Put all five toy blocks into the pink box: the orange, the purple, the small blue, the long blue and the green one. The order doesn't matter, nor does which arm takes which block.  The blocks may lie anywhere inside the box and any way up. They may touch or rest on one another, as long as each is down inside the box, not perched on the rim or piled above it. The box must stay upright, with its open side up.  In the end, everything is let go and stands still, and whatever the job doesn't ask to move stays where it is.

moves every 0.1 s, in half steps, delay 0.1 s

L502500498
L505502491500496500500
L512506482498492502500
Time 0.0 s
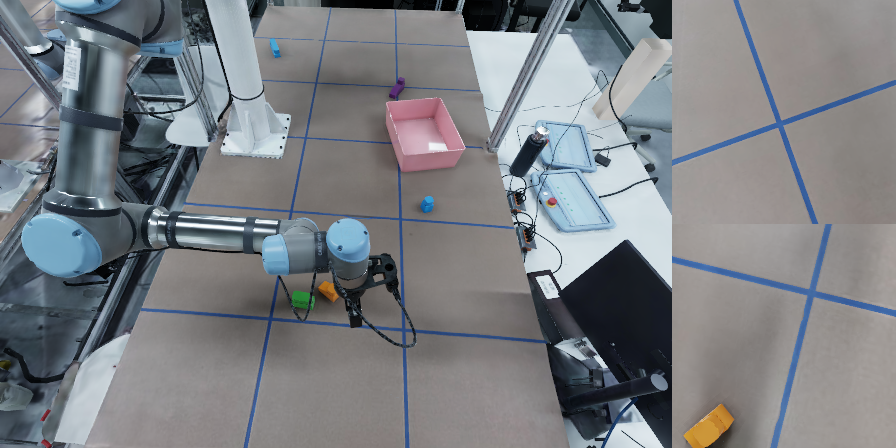C556 R506716326504600499516499401087 L549703727517599498460505409088

L523512469498486502500
L531516454498480504500
L539522441498474504500
L546528426497468506500
L550532412497462506500
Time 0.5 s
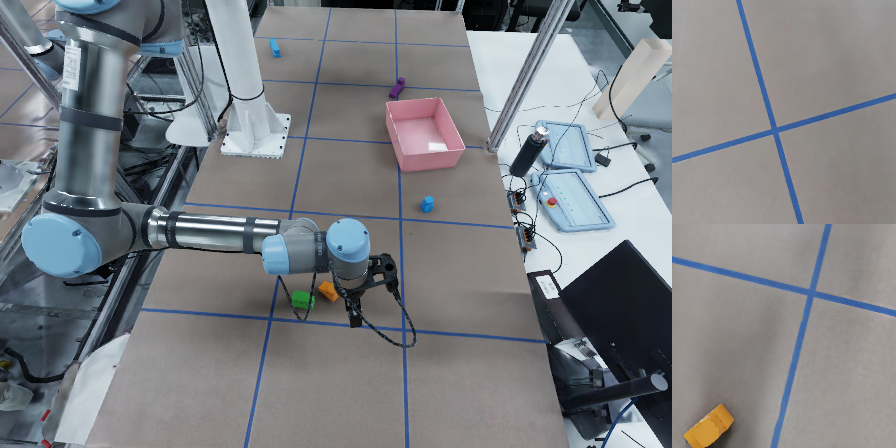C556 R506716326504600499516499401087 L552705722516599499467504406088

L554538397497456506500
L556542381497452506500
L559548366497448506500
L557552354497446506500
L554556341497442508500
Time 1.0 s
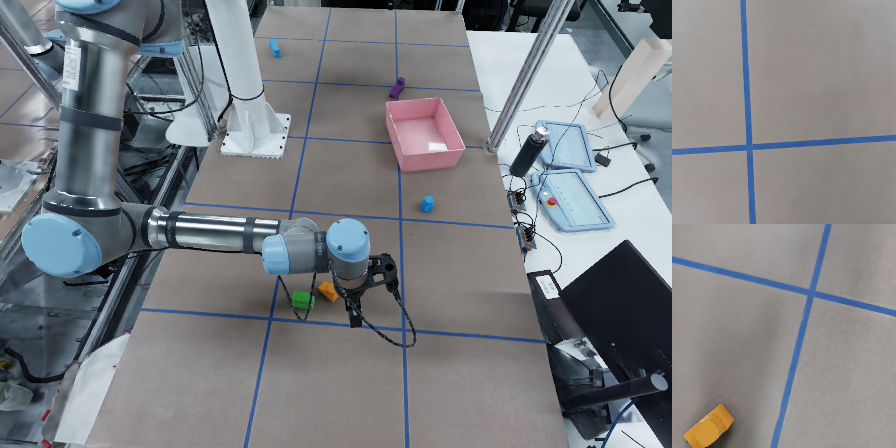C556 R506716326504600499516499401087 L560710706513599500489501401088

L548560331495440509500
L543562320495438509500
L536564310495436507500
L529566303497436506500
L520568298497436506500
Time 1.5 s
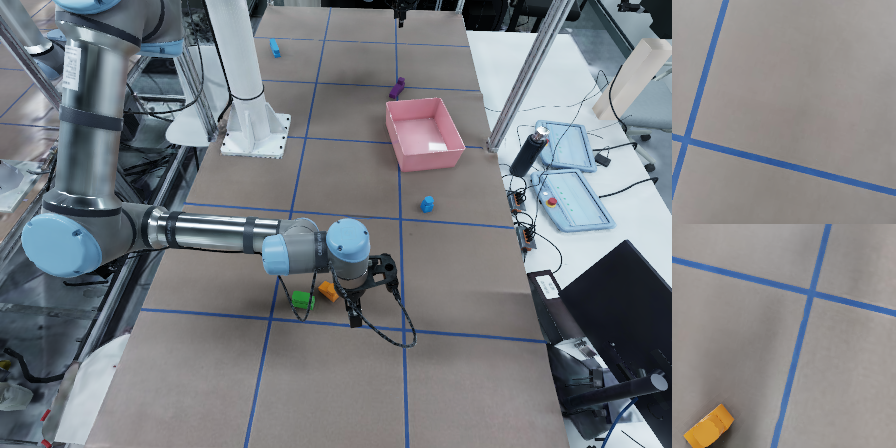C556 R506716326504600499516499401087 L568719680508600501520499402088

L512568295497436506500
L502566294497436506500
L494564295497438506500
L484562300497440506500
L479558305496442504500
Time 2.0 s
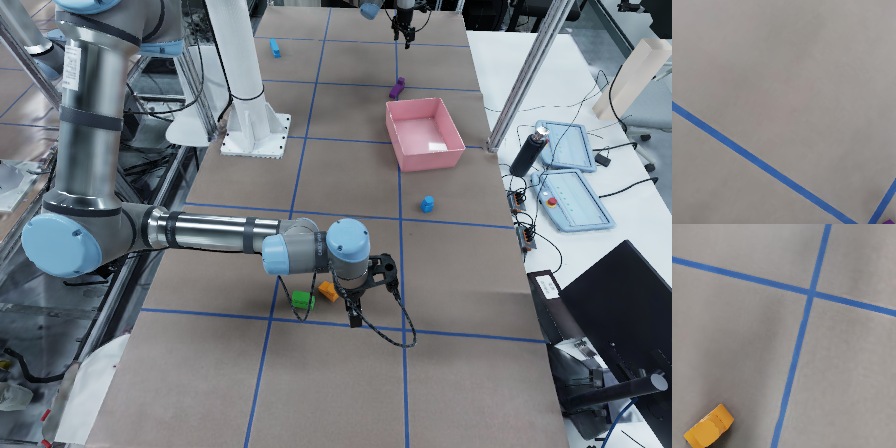C556 R506716326504600499516499401087 L569729650505600501551499414088

L472554314496446504500
L467550327498450504500
L465544339498454504500
L465540355498458504500
L467534373498462504500
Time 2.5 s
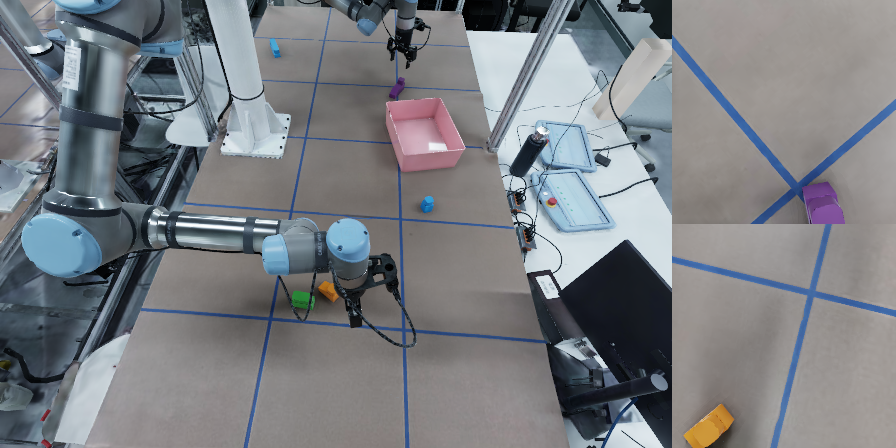C556 R506716326504600499516499401087 L565737623502600501573499432088

L469528393498468504500
L474522414498476502500
L481516438500482502500
L487510459500490502500
L493506477500494500500
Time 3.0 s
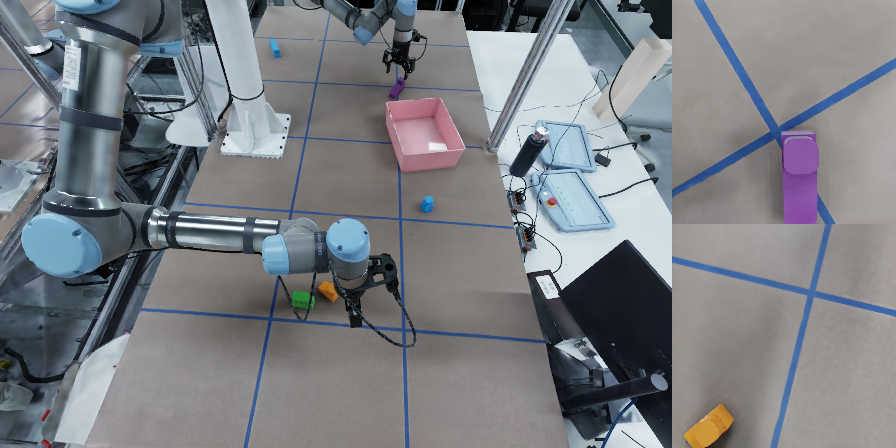C556 R506716326504600499516499401087 L561741608500600500583500444088

L497504488
L497502494
L500502496
hold
hold
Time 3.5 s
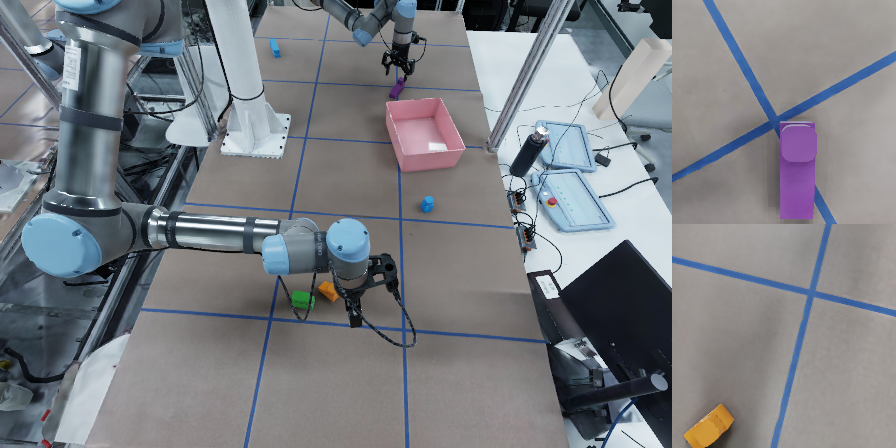C556 R506716326504600499516499401087 L561741606500600500584500445088

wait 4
L505508507
L508516513
L512524519
L515528520
L515532522
L515534524
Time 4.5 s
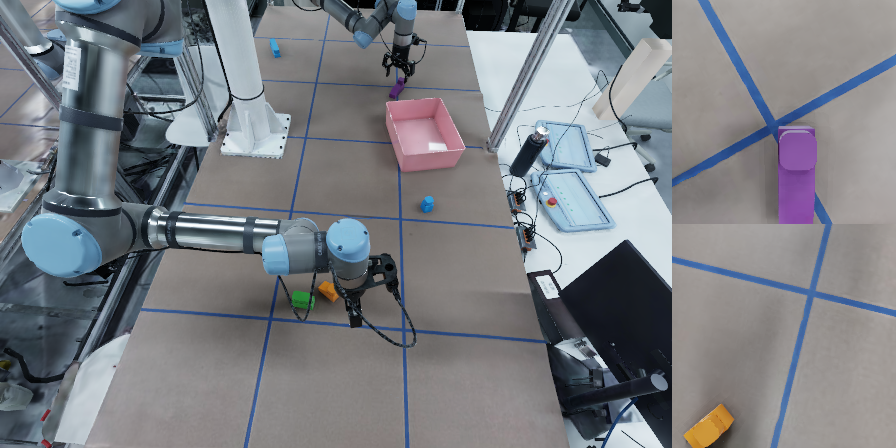C556 R506716326504600499516499401087 L562744607500600500584500445088

L515536522
L515538522
L515540520
L512540517
L510542513
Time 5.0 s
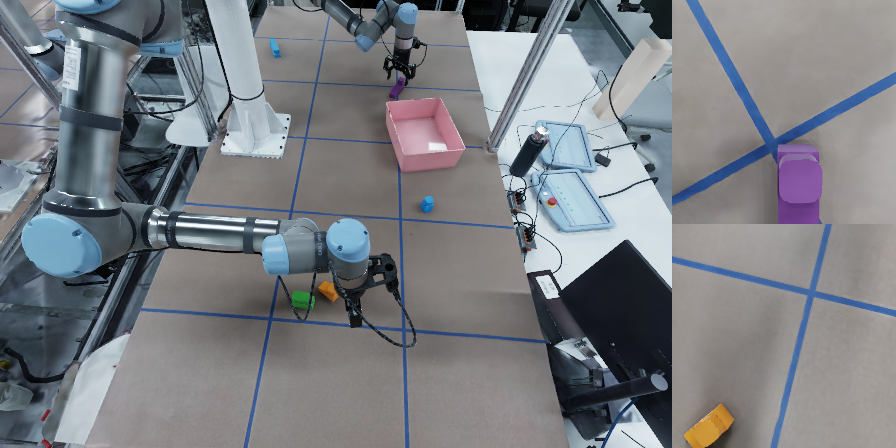C556 R506716326504600499516499401087 L564749610500600500584500445088

L507542509
L505542507
L505540505
L502534504500500500460
L502530502500500500460
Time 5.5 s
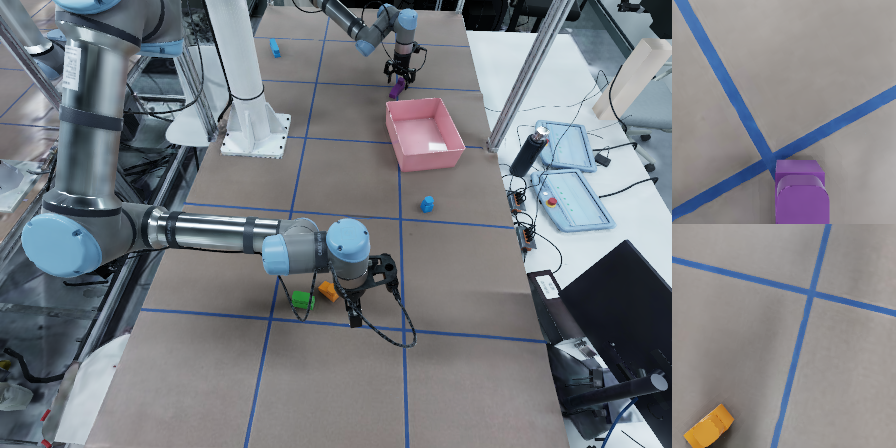C556 R506716326504600499516499401087 L565756611500600500584500445088

L500520502500500500460
L500510502
L500504500500500500460
L500500500500500500460
L500498500500500500460
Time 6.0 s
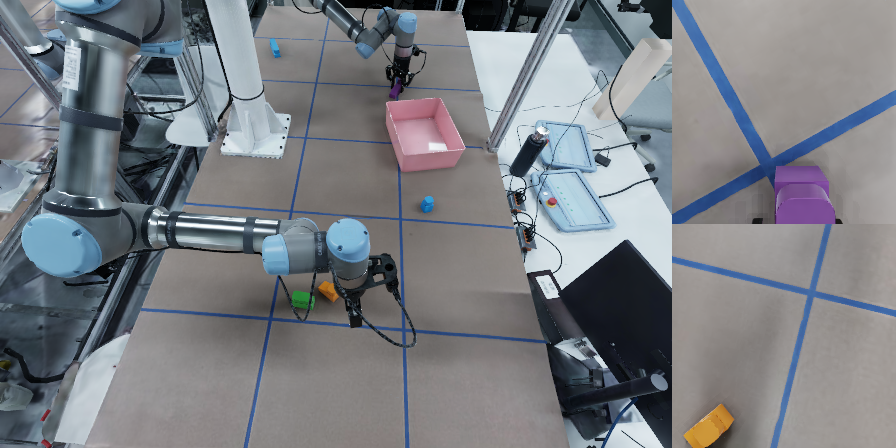C556 R506716326504600499516499401087 L565758612500600500584500445048

L500496500500500500460
L500496500500500500467
L500494500500500500469
L500480500500500500469
L500464498500500500469
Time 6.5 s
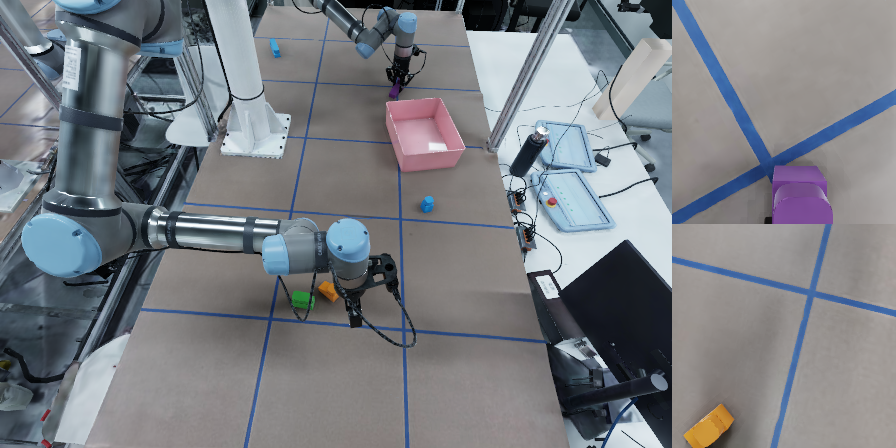C556 R506716326504600499516499401087 L565758611500600500584500445032

L506438483500490500490
L510414469500480500490
L517394440500470500490
L524380415500464500490
L528376396500460500490
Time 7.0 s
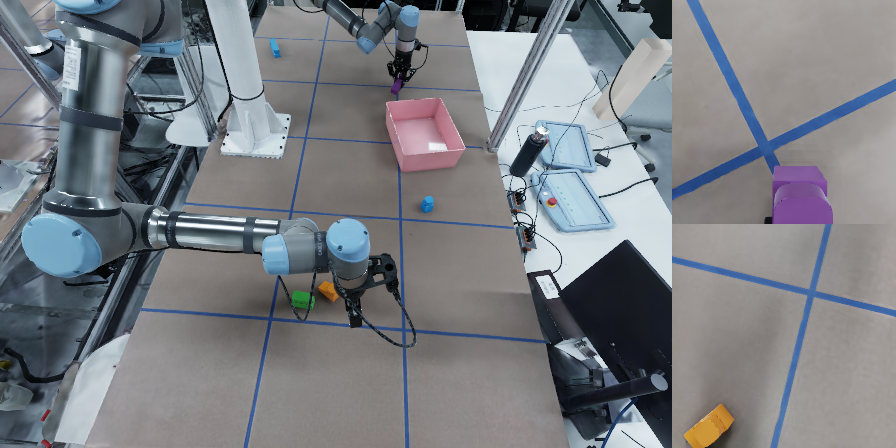C556 R506716326504600499516499401087 L566749608500600500587500451032

L533376383500458500490
L534380375500456500490
L537382369498456500490
L536384365498456500490
L538388363498456500490
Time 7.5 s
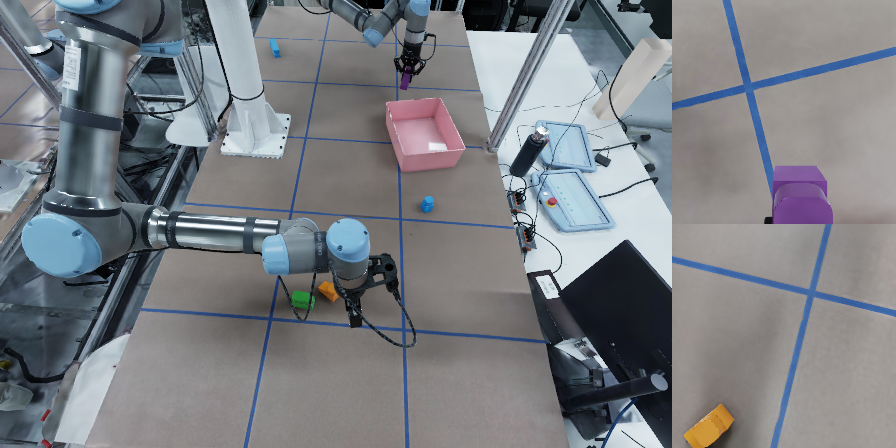C556 R506716326504600499516499401087 L571731590500600500596500471032

L538392363500456500490
L538394361500456500490
L535404373500456500490
L533414387500456500490
L526432410500456500490
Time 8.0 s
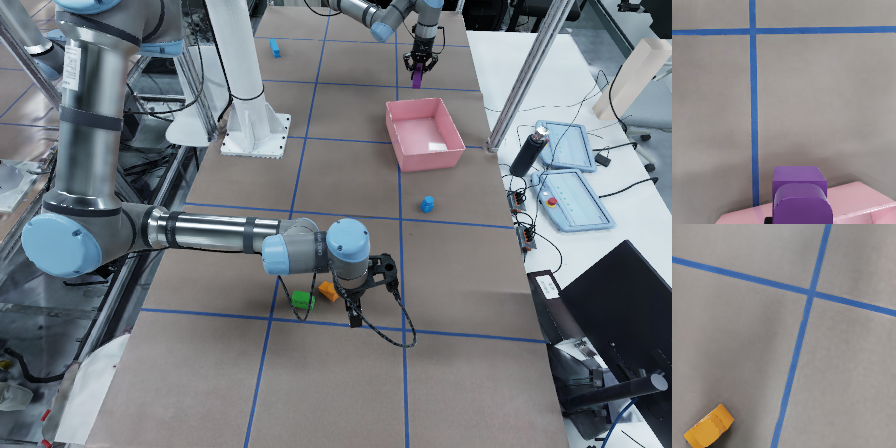C556 R506716326504600499516499401087 L576716570500600500600500493032

L520448431500456500490
L513464456500466500490
L509478475500476500490
L507486487500486500490
L504492496500494500490
